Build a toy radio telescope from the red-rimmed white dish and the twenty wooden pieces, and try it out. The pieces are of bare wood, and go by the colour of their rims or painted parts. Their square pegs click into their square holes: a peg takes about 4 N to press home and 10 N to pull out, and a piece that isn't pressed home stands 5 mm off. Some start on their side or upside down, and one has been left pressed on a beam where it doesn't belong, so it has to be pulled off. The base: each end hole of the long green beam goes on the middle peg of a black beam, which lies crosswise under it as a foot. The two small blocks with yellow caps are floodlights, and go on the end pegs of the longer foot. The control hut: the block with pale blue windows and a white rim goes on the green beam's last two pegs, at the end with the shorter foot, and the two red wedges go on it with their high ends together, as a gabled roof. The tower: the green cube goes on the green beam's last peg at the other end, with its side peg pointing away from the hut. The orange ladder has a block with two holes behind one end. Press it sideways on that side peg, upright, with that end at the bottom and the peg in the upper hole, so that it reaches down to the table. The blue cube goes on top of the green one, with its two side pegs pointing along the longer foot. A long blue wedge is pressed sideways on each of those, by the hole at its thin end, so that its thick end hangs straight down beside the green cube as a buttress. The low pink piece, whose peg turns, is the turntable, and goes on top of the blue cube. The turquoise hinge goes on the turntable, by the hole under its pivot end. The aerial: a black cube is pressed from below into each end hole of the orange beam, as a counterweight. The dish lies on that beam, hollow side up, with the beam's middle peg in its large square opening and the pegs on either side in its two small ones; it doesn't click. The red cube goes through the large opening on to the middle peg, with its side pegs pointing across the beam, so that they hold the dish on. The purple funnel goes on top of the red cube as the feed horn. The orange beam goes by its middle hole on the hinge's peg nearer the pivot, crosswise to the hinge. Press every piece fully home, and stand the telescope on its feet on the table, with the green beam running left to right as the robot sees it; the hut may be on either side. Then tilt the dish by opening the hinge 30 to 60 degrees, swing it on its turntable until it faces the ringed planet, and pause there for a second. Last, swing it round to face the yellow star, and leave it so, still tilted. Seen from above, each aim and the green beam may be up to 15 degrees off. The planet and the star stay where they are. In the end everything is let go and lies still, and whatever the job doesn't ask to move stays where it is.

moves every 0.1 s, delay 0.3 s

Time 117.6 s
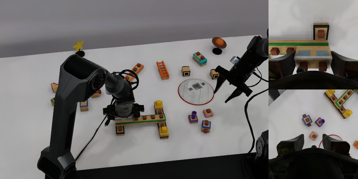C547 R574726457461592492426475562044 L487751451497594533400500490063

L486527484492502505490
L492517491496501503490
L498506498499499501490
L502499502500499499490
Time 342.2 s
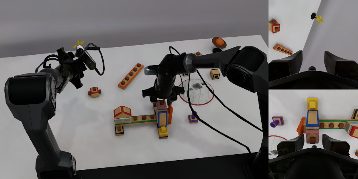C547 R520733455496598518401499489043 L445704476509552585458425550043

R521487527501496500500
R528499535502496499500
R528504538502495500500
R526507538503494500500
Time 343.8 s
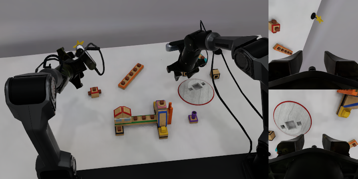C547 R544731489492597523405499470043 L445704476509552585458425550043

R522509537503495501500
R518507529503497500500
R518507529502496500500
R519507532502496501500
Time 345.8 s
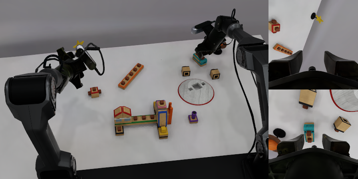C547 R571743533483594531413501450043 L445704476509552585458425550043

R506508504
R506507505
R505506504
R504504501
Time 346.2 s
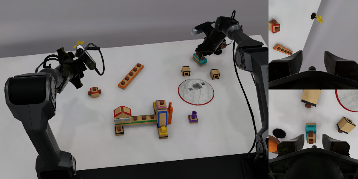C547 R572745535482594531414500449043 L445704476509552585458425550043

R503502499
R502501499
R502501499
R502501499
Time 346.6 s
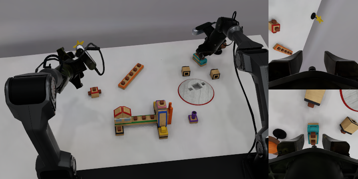C547 R572746536482594531414500449043 L445704476509552585458425550043

R502501499
R502501499
hold
hold
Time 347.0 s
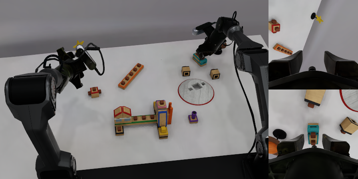C547 R573747536482594530414500449043 L445704476509552585458425550044

hold
hold
R498510501500499500511
R497517503500499500511
R496521504500499500506
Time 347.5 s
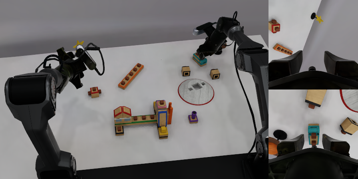C547 R573747536482594530414499449043 L445704476509552585458425550044

R496515504
R496511505
R496507507503500500500
R496506508504500500500
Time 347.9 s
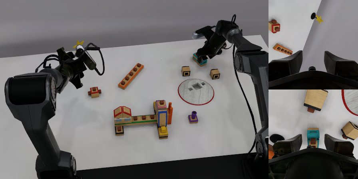C547 R573753535482595527414498449053 L445704476509552585458425550044

R496507507503500500500
R497506506
R497506505
R497506505
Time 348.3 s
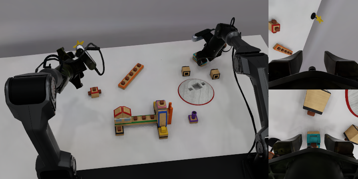C547 R573756536482594528414498449053 L445704476509552585458425550044

R497504506
R496501506
R496499506
R497497505
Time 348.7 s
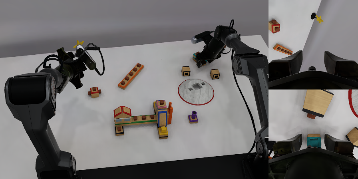C547 R573759536482595527414498449053 L445704476509552585458425550044

R497497504
R497498504
R497498504
R497498503
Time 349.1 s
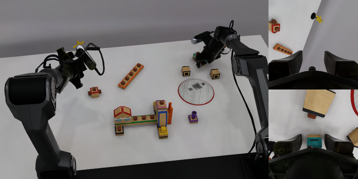C547 R573759536482594528414499449053 L445704476509552585458425550044

R497498502
R498499501
hold
hold
hold
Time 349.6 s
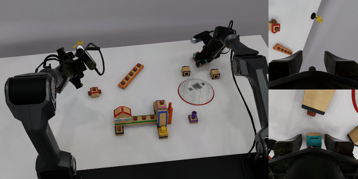C547 R572759537482594529414499449053 L445704476509552585458425550044

hold
R501500500500500500460
R501500500500500500460
R501500500500500500460
R501500500500500500470
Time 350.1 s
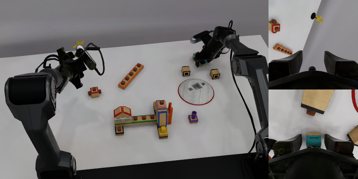C547 R572759537482594530414499449040 L445704476509552585458425550044

R500500500500500500470
R500500500500500500470
R498486497500499500490
R497472494500498500490
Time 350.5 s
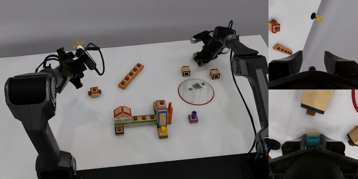C547 R572759537482594530414499449031 L445704476509552585458425550044

R490469483500493500490
R482472473500488500490
R476479466500485500490
R474484465501484500490
R474485465501485500490
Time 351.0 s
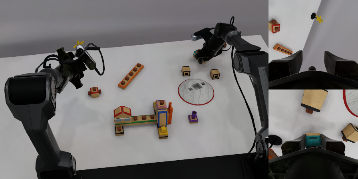C547 R571751533480594528417499444031 L445704476509552585458425550044

R475484466502485500490
R482487476502489500490
R482487476502489500490
R481486473501488500490
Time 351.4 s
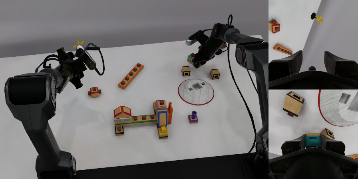C547 R563747520476594523428499431031 L445704476509552585458425550044

R478485467500486500490
R482488475501489500490
R481488474501488501490
R480488471501488501490
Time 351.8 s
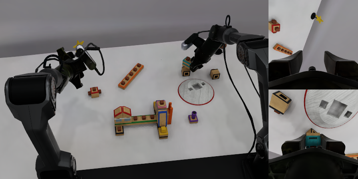C547 R557743511473594521437499422031 L445704476509552585458425550044

R478486466500486500490
R483489475500489500490
R481489474500488500490
R480488469500487500490
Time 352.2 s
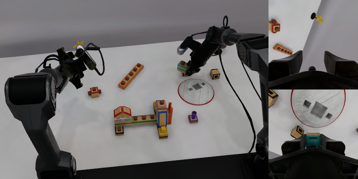C547 R551739501470594517448499414031 L445704476509552585458425550044

R479487463499486500490
R483490471499489500490
R482490470499488500490
R481489466498487500490
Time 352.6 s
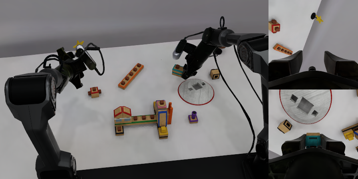C547 R545735493468594514460500408031 L445704476509552585458425550044

R479487461498485500490
R483490469498488500490
R483490467498488500490
R482490465498487500490
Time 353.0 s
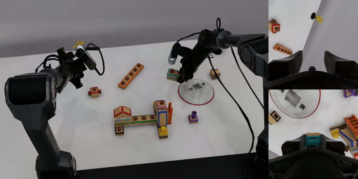C547 R539732484466594511472502404031 L445704476509552585458425550044

R480488460498486500490
R484491468498488500490
R484491468498488499490
R484491468498488499490
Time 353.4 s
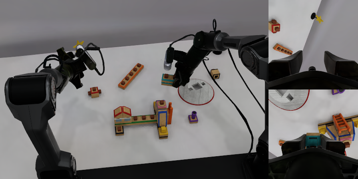C547 R533728475465593507486502401031 L445704476509552585458425550044

R485491469498489499490
R487492472498490499490
R491494476498491499490
R496497483498494498490
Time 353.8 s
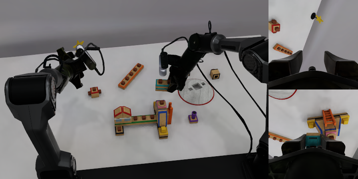C547 R527725466464593503497502400031 L445704476509552585458425550044

R497501486498495498490
R498505488498496498490
R499506488498496499490
R499507489498495499490
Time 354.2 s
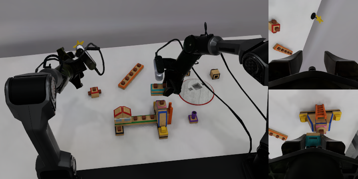C547 R524723461464593500504502400031 L445704476509552585458425550044

R498507489498496499490
R496506490499496499490
R496506490499497499490
R497505493
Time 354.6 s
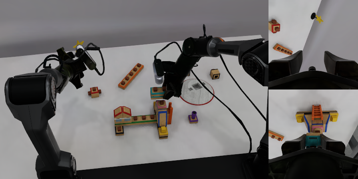C547 R524725458465594498508501400031 L445704476509552585458425550044

R499504496
R499503498
R500502499
R500502499
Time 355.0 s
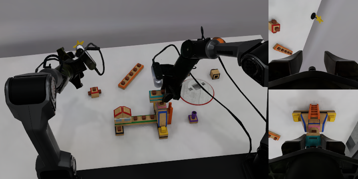C547 R523726456465594497510500401031 L445704476509552585458425550044

R499502498
R500502498
R500502499
R500502499
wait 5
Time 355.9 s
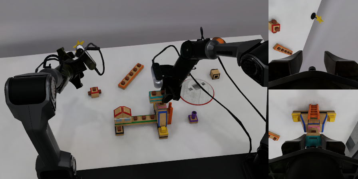C547 R523726456466594496511500401031 L445704476509552585458425550044

R500503499
R499506498
R499505499
R500504500
R500502501
R500502501
R500503502
R500503501
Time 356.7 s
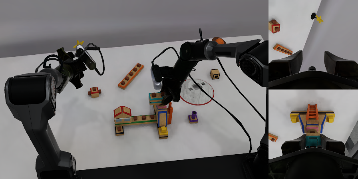C547 R523728455466594495511499401031 L445704476509552585458425550044

R500503501
R501503501
R501504501
R501503501
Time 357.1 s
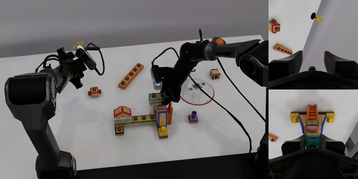C547 R523728455466594495511499401031 L445704476509552585458425550044

R501503501
R501503501
R501503501
R502503500
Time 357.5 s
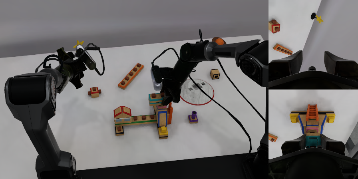C547 R522728455466594495511499401031 L445704476509552585458425550044

R502503500
R502501499
hold
hold
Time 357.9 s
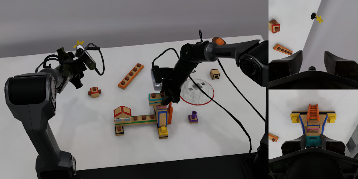C547 R522729455465594497510500401031 L445704476509552585458425550044

hold
R499502500
R498504501
R503515497497499498490
R507525493495499495490
R510529491494497494490
R512531489493496493490
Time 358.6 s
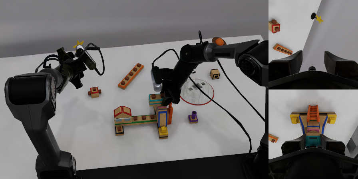C547 R523730455466594496511500401031 L445704476509552585458425550044

R512529489493499493490
R511528489493504493490
R507518493496503496490
R503509497498501498490
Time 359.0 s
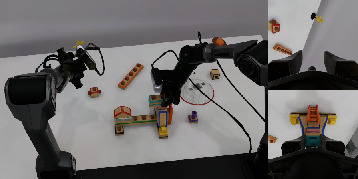C547 R523731455466594495512499401031 L445704476509552585458425550044

R501502498499500499490
R499495501501500501490
R499496501
R499496501
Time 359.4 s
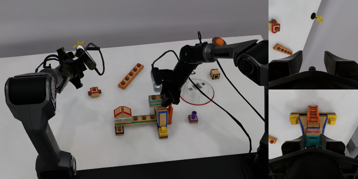C547 R523731455466594495511499401031 L445704476509552585458425550044

R499497501
R499497501
R499497501
R499497501
R499497501
R499497501
R499497500
R499497500
R499497500
R499497501
R499498501
R500498501
R500498501
R500498501500500500514 L500500500500500500510
R500498501500500500513 L500500500500500500510
R499498501500500500512 L500500500500500500506
R499501502
R500503501
R501503500
R501504500
